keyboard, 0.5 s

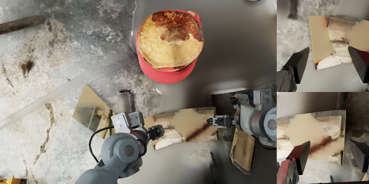R 254 1135 205, -37 91 19, 93 36 10, 61. L 46 1135 170, 30 90 31, 89 -38 26, 61. Camera 1199, 0 97 26, 100 0 0

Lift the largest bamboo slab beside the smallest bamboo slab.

R> a1 s1 x1 L> a1 r2 w2 x1
